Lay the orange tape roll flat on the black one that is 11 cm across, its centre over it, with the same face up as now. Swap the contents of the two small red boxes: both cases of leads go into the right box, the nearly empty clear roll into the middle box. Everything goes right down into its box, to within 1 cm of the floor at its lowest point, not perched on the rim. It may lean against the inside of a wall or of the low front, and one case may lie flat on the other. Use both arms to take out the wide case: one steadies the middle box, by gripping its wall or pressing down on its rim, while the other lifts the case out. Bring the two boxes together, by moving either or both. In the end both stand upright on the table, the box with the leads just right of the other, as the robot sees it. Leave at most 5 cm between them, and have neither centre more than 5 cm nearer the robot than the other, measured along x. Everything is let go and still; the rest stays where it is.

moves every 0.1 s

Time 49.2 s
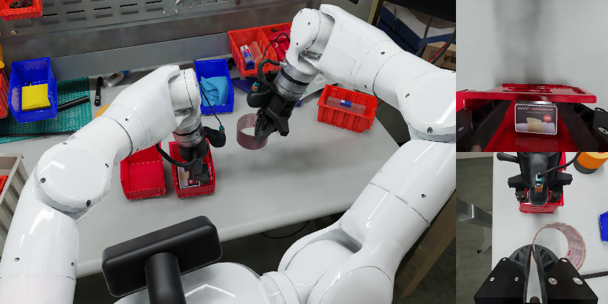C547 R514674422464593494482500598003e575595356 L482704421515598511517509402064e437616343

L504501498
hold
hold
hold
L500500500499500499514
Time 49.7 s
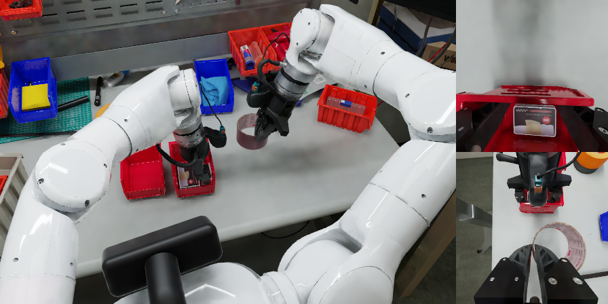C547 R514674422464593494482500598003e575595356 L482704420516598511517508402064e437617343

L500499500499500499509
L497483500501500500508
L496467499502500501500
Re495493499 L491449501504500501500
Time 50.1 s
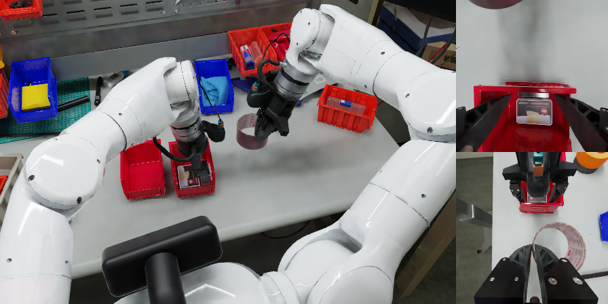C547 R514674421464593493482500598003e574595356 L481696420515598512517509402073e434612342

Re494492499 L489443500504501500500
R492500499 L478453498503500500500
R481500497 L469466497
R463500493 L451482493
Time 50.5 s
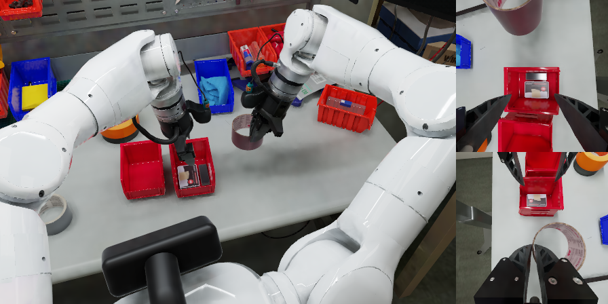C547 R509674421464593494483500599003e571593357 L471680418516598515517512402073e425602337

R453501491 L438490491
R442502488 L429496489e448495480
R436503487 L430496489e453498479
R433503486 L432496488
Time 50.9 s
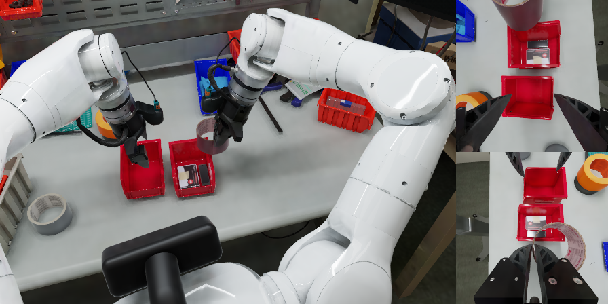C547 R486674417464593494483500599003e561590361 L445678414515598515517513402073e408599330

R434503486 L430496488
R434503487e465502516 L432496489
R434503488501500500498e464505517 L436497489
R438502488 L452498492
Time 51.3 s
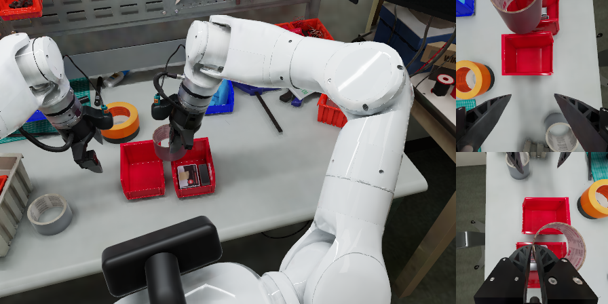C547 R460675412464593495483499599003e547590367 L420677410516598515517513402073e397599322

R445502488 L464497495
R460502493 L482498497
R471502495 L491499499
R485502499 L498499500
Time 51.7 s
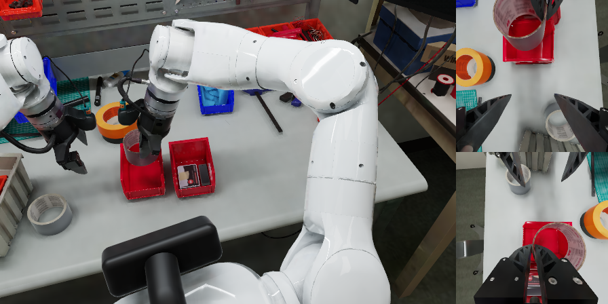C547 R445675409464593495483499598003e537590369 L413677409516598515517513402073e394600321

R494502499 Le502495499
hold
L497499500
hold
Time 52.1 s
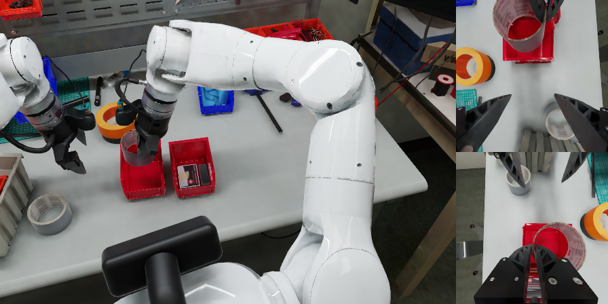C547 R445675409464593495483499599003e536590370 L413677409515598515517512402073e395599321

hold
hold
hold
hold
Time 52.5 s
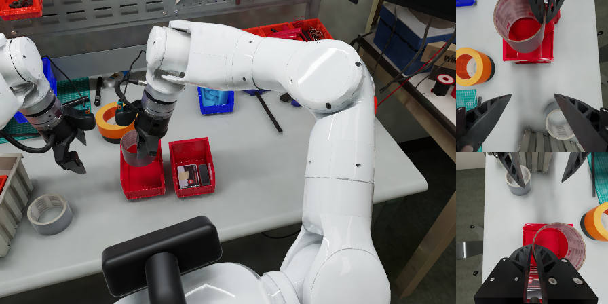C547 R445675409464593495483499599003e535590370 L413676409515598515517512402073e395599320

hold
hold
R500519501
R500537501499499499498
R502549498497499499498
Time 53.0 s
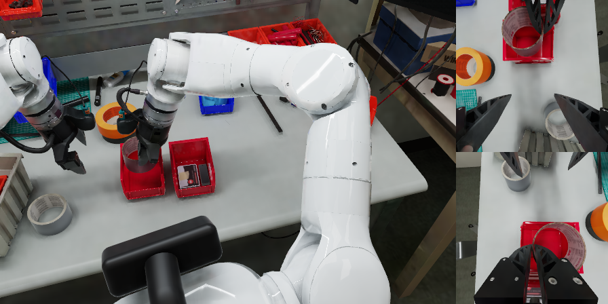C547 R444684410464593494482499598003e535593372 L413676409515598515517512402073e395599320

R501549500
R502536499
R502524498
R501510500e503509504
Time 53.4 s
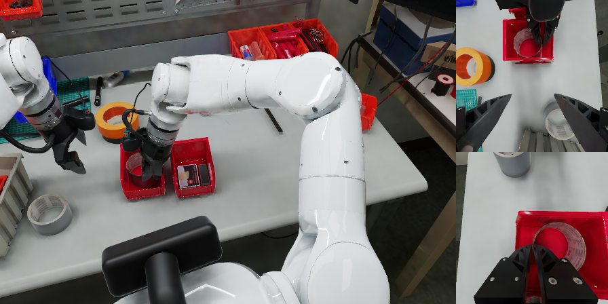C547 R444697410465593493482500598003e533599375 L413676409515598515517512402073e395599320

R501504500e503507503
hold
hold
hold
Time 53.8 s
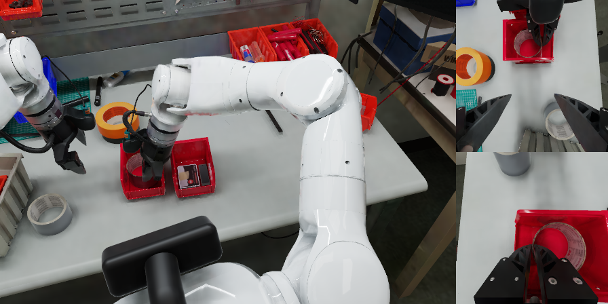C547 R444697410464593493482500598003e534600375 L413676409515598515517512402073e395599320

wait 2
R500500500500500499540
R500499500500500499540
R500484500500500500529
R501470500500500500510
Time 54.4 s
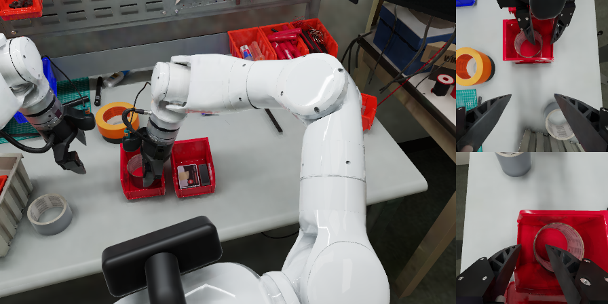C547 R445694409465593492482501598041e534599374 L413676409515598515517512402073e395599320

R503457503
R506452504
R509455505
R511461505e513489492
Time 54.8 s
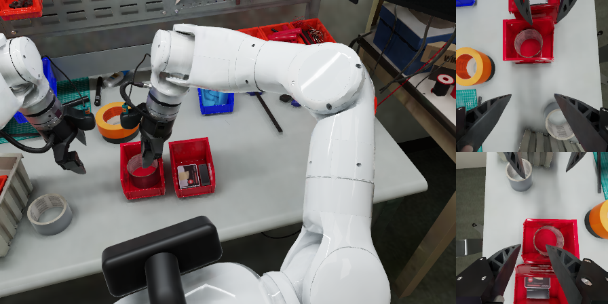C547 R448677410465594493482501598042e537592371 L413676409515598515517512402073e395599320

R508479503e509496497
R500491501
hold
hold
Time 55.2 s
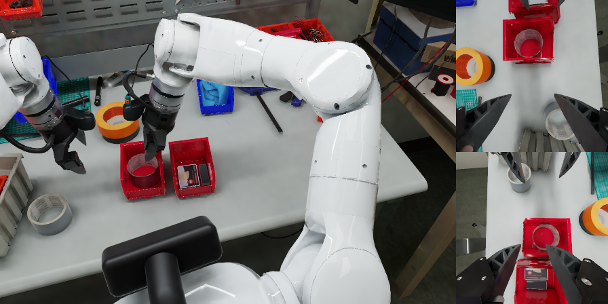C547 R449673411465593493482500598042e539592370 L413676409515598515517512402073e395599320

hold
hold
hold
hold
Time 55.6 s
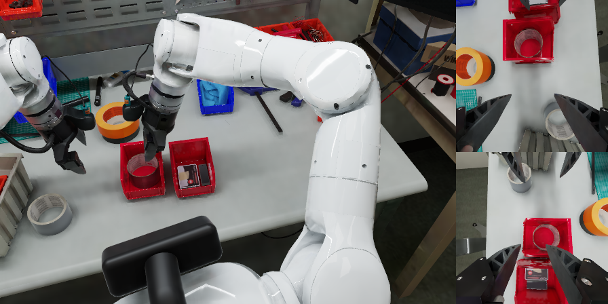C547 R449673410465593493482501598042e539592370 L413676409515598515517512402073e395599320

hold
hold
hold
hold
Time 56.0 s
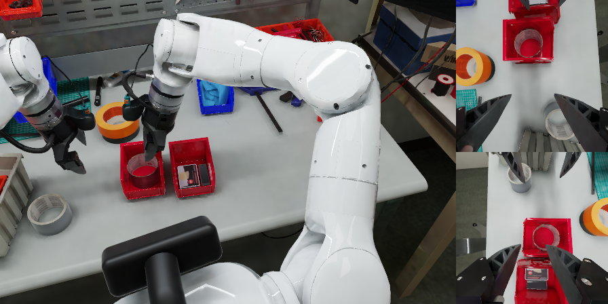C547 R449673410465593493482501598042e539591370 L413676409515598515517512402073e395599320

hold
hold
hold
hold
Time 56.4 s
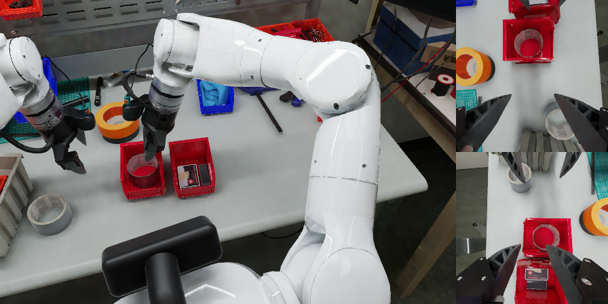C547 R449673410465593493482501598042e539591370 L413676409515598515517512402073e395599320

done
